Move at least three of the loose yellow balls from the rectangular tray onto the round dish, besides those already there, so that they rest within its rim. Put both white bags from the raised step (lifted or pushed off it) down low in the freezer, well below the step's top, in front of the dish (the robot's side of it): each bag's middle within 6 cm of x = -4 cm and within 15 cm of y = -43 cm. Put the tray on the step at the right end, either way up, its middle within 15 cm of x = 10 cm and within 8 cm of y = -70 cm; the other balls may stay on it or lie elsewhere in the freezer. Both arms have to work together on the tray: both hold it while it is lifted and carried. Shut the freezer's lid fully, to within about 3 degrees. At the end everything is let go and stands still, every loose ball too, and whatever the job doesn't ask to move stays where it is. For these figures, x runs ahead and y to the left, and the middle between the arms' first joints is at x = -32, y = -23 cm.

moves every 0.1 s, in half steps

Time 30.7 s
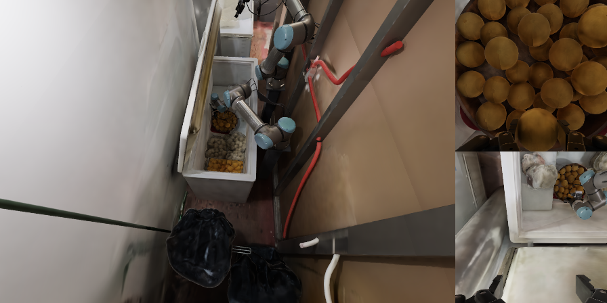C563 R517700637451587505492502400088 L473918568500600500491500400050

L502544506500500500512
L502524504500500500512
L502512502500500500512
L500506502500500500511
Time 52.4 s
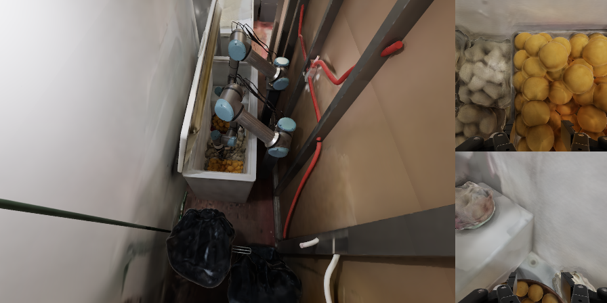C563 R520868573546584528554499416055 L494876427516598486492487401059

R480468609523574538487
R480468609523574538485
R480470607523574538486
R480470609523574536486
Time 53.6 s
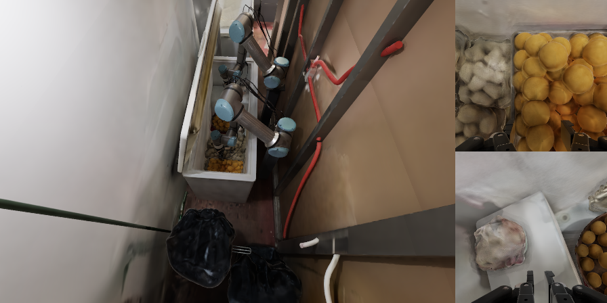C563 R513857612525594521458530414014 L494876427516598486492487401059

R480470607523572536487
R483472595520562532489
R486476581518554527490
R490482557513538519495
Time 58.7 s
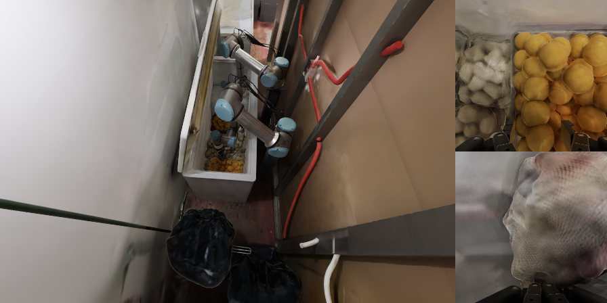C563 R541891645559565548447576462001 L494876427516598486492487401059

R516502421498500494500
R511502415
R507500412500500496500
R505500410
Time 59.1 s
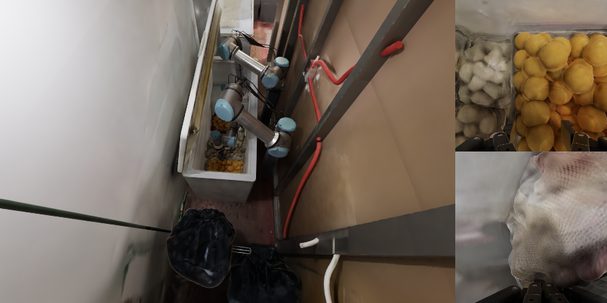C563 R542891635561564547449577462001 L494876427516598486492487401059

R505500410500500496500
R505500410
R505500410498500496500
R505500410
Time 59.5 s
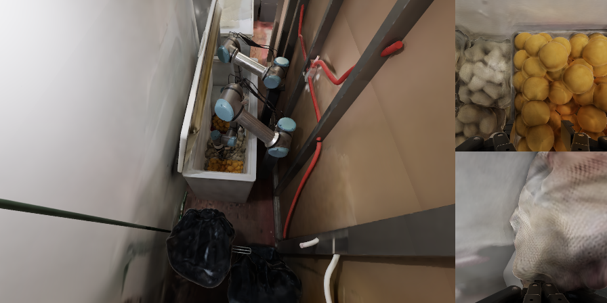C563 R543891624562563548450578462001 L494876427516598486492487401059

R505498410500500496500
R505498414
R504498418500500496500
R503500440
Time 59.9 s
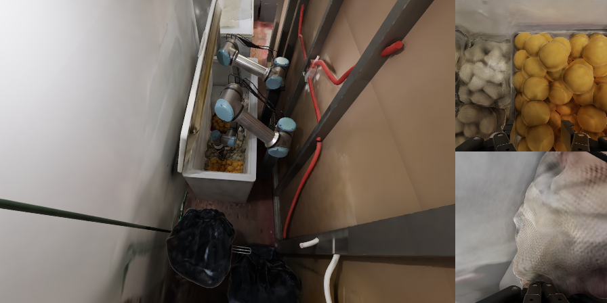C563 R543891614562562548451579462001 L494876427516598486492487401059

R501500460
R502500476
R501500488
R498500496
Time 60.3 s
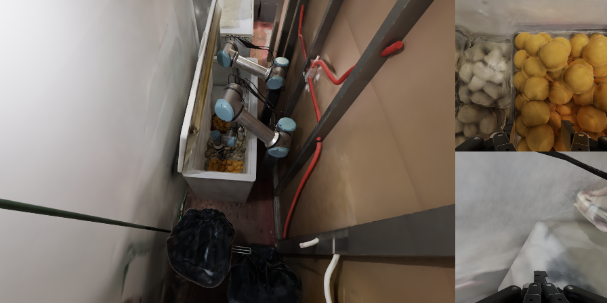C563 R544891610563561547452579461001 L494876427516598486492487401059

hold
hold
hold
hold
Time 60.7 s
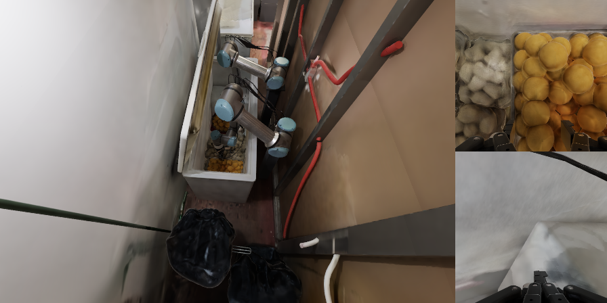C563 R544891609563561547452579461001 L494876427516598486492487401059

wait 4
R494478494 L504518498
R489454489 L506538494
R480424476498500500500 L513566491500502502500
R475398464496498500500 L515588487
R458392445486490505514 L515588487
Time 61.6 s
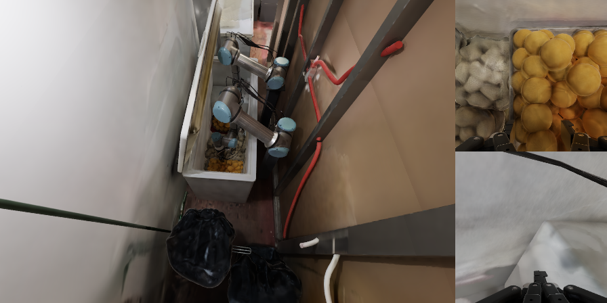C563 R541883607563562547452578461001 L495883426516598486492487401059

R446392426475480508505 L515582487
R437412413465472511509 L513568489
R431430404457466513509 L511558491
R428446400453462514504 L507540492
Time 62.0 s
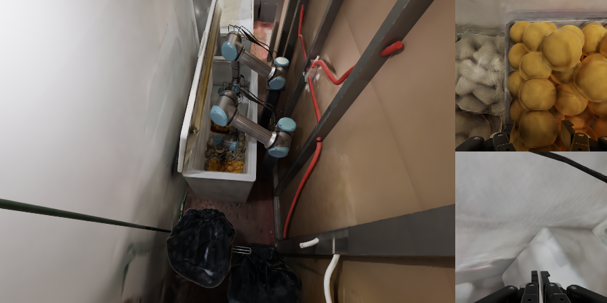C563 R533872598555570545453570447007 L497892425515598486491487401059

R426456400451460514508 L504526496
R426462400451460516510 L502514498500500500460
R426464400451460516509 L500508498500500500460
R426466398451460516508 L500504498500500500460
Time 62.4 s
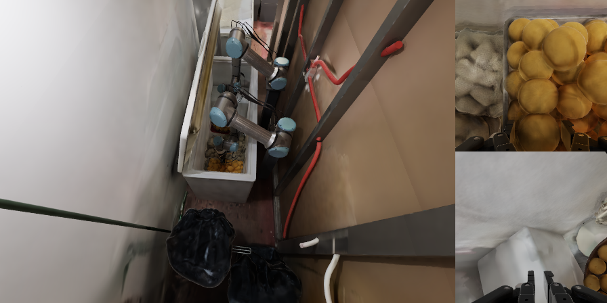C563 R524867586543582537459554426016 L497894424515598486491487401055

R426466398451460516509
R428466398451460516510 L500502500500500500460
R428466400451460516510 L500502500500500500460
R439470413457464515507 L500502500500500500460
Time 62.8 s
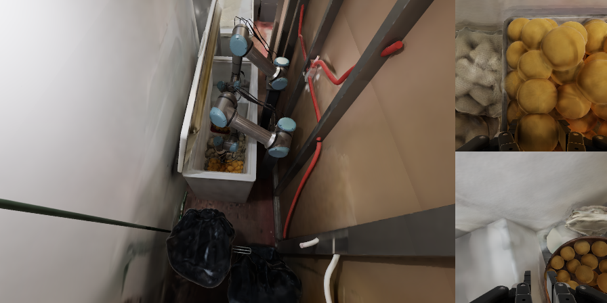C563 R515863574532591525470535411025 L497894424515598486491487401051

R448474424463470511507
R464482447473478508500
R479488466484486505500
R489494481492492503500
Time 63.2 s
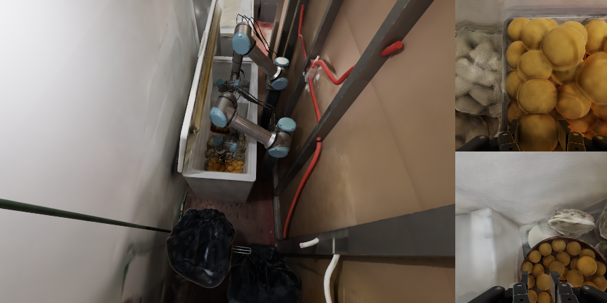C563 R510861567526595516478522405029 L497894424515598486491487401051

R495498490
R498500494
R502500496
hold
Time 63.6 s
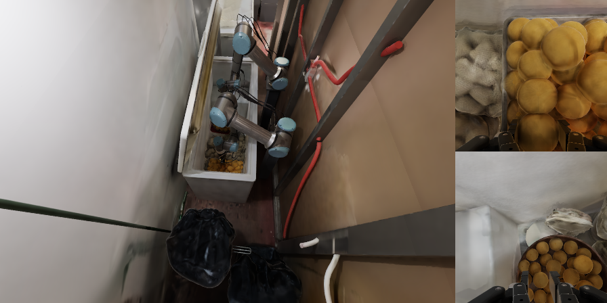C563 R509861566525595516479521405029 L497894424515598486491487401051

hold
hold
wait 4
L498502520498500500490
L497502540496500500490
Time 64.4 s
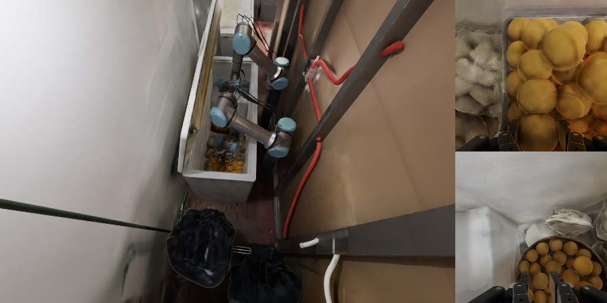C563 R509861566525595516479521404029 L497894425515598486491487401051

L495504564494500502490
L494506582492500501490
L491512590490500501490
L491516592486500501490
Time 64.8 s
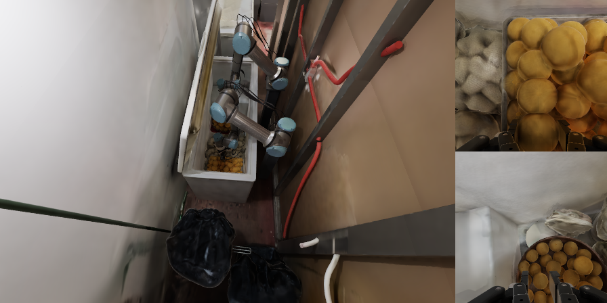C563 R510861566526595516479521405029 L496895433515597483491484402051

L491520594486500503490
L491522594486500503490
L491522596488500503490
L491522596490500501490
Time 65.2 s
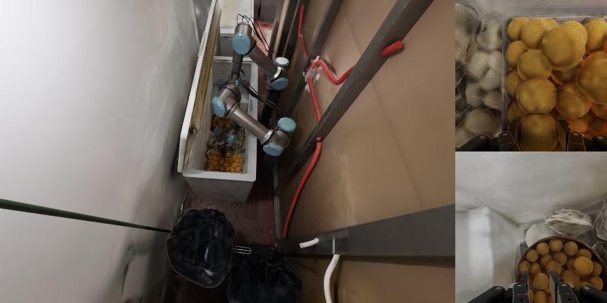C563 R510861566526595516479521405029 L496898444515596477492478403051

L491520592492500501490
L491518586492500501490
L494520580490500501490
L494522572488500501490
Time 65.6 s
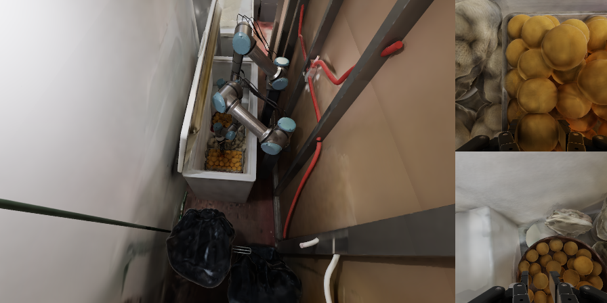C563 R509861566526595516479521405029 L495900454514595473492474404051

L497530562482500503490
L498536554476500502490
L501542542468500503490
L501546534459500505490
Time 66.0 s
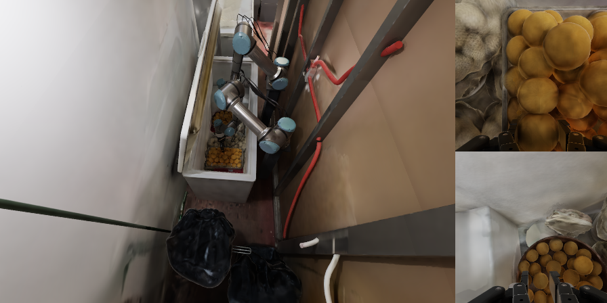C563 R509861566526595516479521405029 L494905461513592464492465407051

L502536522468500503490
L503526516478500502490
L501514508486500501514
L502508504494500502509
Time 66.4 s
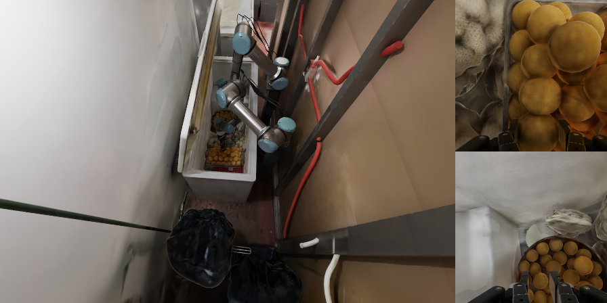C563 R509861566526595516479521405029 L494908463512588454492455411051

L502504502496500502509
L502502500498500500509
L502500500498500500508
hold
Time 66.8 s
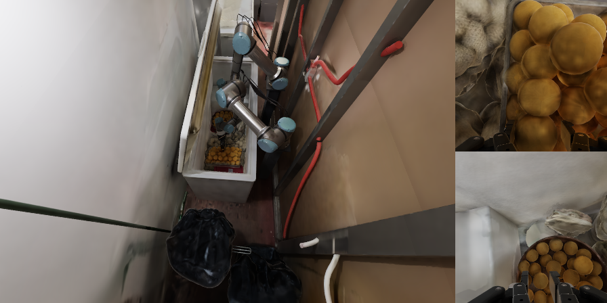C563 R509861566526595516479521405029 L494909463512588453493454411059

hold
hold
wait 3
L497480510
L494462520
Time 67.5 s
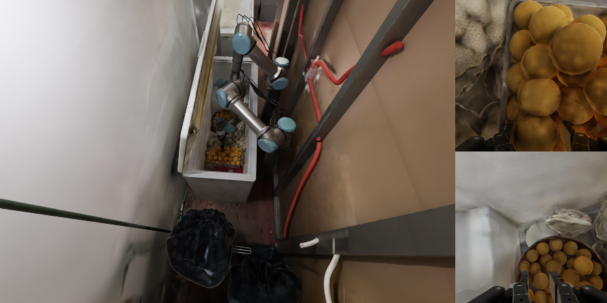C563 R509861566526595516479521405029 L495908464512587453492453412059

R494504479494500500500 L491426515
R487508457490500499500 L487396511
R476518418480500498509 L487372481
R467524383472498498509 L490358453504500500500
